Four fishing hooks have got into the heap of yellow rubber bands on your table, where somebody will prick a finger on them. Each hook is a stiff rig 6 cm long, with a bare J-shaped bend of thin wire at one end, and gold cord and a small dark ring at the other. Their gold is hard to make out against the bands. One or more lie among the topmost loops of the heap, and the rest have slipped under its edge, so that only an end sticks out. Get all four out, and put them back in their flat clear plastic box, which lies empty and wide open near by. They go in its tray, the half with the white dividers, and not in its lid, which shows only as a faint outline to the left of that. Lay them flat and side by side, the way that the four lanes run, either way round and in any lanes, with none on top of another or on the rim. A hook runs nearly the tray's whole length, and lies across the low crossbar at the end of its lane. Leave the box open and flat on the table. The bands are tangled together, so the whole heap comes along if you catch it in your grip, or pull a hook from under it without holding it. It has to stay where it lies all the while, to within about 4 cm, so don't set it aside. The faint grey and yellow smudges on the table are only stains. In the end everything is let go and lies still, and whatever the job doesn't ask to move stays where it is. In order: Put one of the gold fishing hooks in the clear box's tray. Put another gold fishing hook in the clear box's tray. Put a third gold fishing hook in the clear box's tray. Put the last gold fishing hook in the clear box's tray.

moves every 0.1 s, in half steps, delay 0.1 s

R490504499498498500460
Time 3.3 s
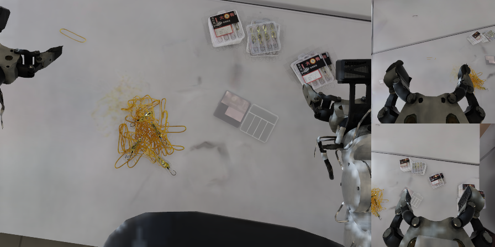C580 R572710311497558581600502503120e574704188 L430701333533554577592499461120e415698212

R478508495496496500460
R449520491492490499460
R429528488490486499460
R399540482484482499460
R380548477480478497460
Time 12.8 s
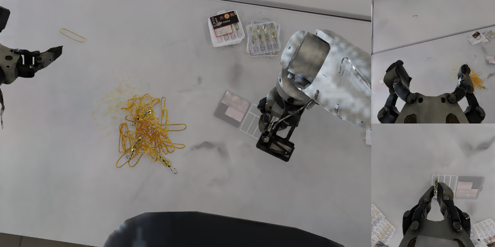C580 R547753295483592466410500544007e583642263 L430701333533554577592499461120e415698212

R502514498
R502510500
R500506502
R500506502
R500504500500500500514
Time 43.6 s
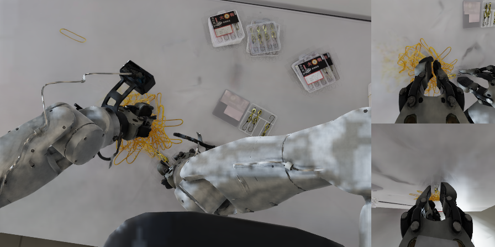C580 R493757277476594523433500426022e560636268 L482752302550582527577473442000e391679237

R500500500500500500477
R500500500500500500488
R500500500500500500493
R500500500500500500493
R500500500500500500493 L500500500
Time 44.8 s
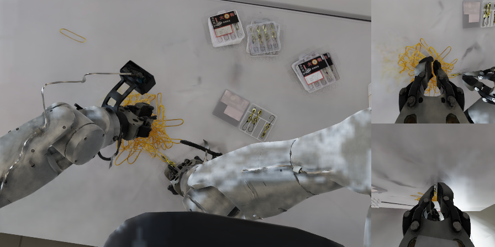C580 R498756272475594523433500426007e563635267 L482752302549583527577473442000e391679237

R529490478 L498496502
R521484487
R514482493 L500498502
R506488500
R502494502 L502500502
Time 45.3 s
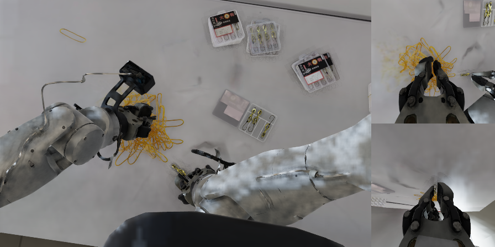C580 R502754268476595522433500425007e567633267 L482752302549583527577473442000e391679237

R500498504
R500498504
R500498504 L502502502
R500498504
R500498504
L502502500
hold
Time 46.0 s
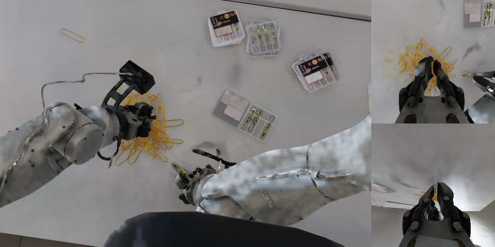C580 R502754268476594522433501426007e567633267 L482752303550582527577473442000e391679237

L500504500
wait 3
R498490500 L500484498
R500480500 L500466498
R510470505500510500493 L484448503
R523466513500520500493 L469440510
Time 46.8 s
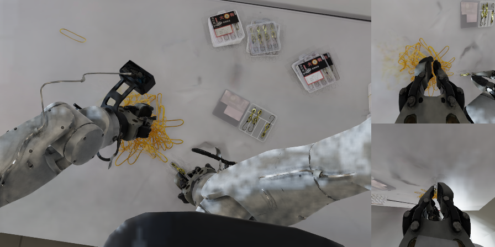C580 R503750269476594524432501427007e570632266 L481747302550583526577473442000e389677237

R542478529498544500493 L447460513
R561490544498562500493 L437482512
R573500550498574500493e565532482 L440498508
R579502553498582500493e561536480 L452500507502500500500
R582502557498582500493 L474500504
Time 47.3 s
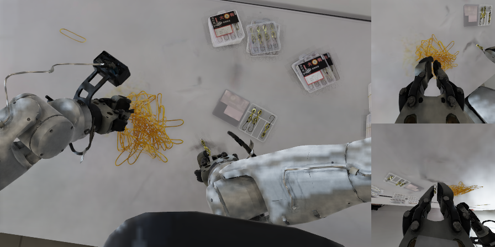C580 R518746281492594533404501474007e583636263 L469742304550582527576473441000e382670235

R582504557498582502493 L486502501
R580508555498582502493
R575512551496580502493e521530485
R557516541498560502493
R542522531500542502493
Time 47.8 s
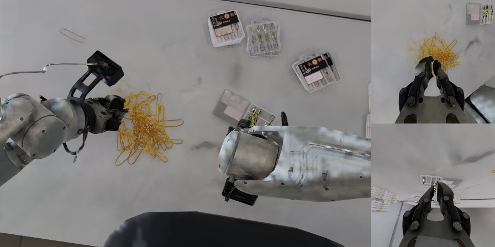C580 R537748295513594531408500540007e592645258 L468742304550582528576473441000e381669234

R523526511498522500493e485496509
R508522501498508500493e475480518
R502510498
R504504498
hold
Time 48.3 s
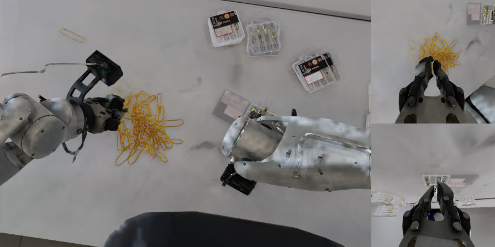C580 R540751297516594529412500548007e591644259 L467742304550582528576473441000e381669234

R500502496
R500502496
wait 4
R500506498500502500493
R502510494500504500493
R501512492e479482513
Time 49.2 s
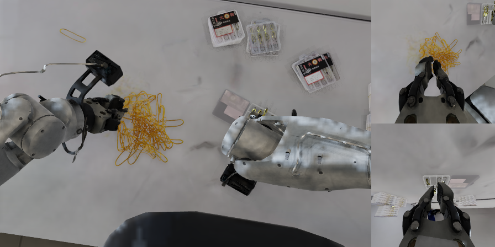C580 R540752296516595529413500549007e589644259 L467742304550582528576473441000e381669234

R501512492e471474518
R504508500500500496493
R504506500
R500506500
R502506498e479480511
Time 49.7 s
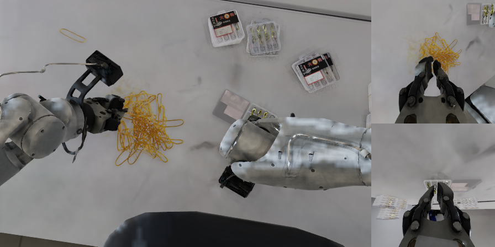C580 R540754295517595528414500551007e586641262 L467742304550582528576473441000e381669234

R502504498500500500514e481480509
R504498504502500498506
hold
hold
hold
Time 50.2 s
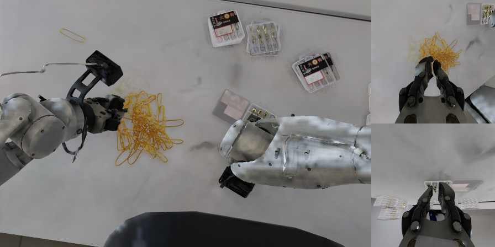C580 R541755295517595528414500551013e584639262 L467742304550582528576473441000e381669234

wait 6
R500488500 L500500500500500500540
R500474502 L500500500500500500540
R509450509500498500535 L500500500500500500539
R519436517500500500535e510430495 L500500500500500500519
R530428530500500500524e509418491 L500500500500500500507
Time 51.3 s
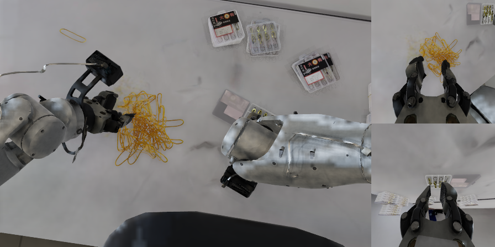C580 R542747296516595527414500551041e586633262 L467742304550582528576473441046e381669234

R541426540502498500506
R540440538
R536458530e501448490
R519480515e490464497
R511488509
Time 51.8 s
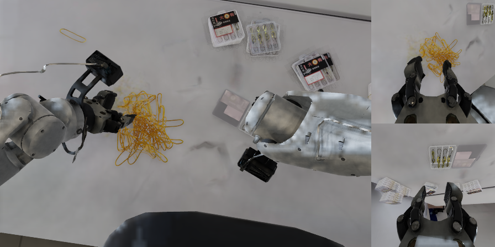C580 R549735303516595528414500550047e588620259 L467742304550582528576473441048e381669234

hold
hold
hold
hold
hold
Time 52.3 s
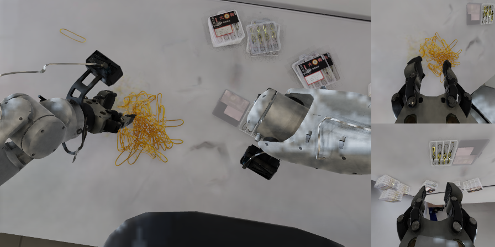C580 R549735303516595528414500550047e587618259 L467742304550582528576473441048e381669234

hold
hold
hold
hold
hold
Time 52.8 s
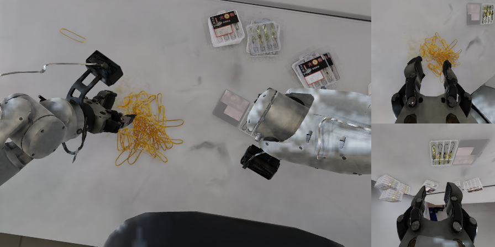C580 R549735303516595528414500550047e587618259 L467742304550582528576473441048e381669234

hold
hold
hold
hold
hold
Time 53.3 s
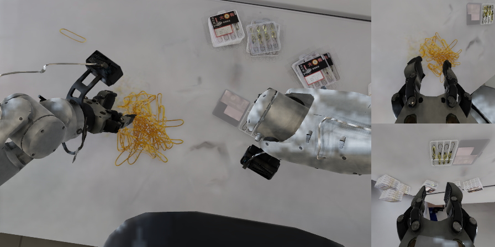C580 R549735303516595528414500550047e587618259 L467742304550582528576473441048e381669234

done
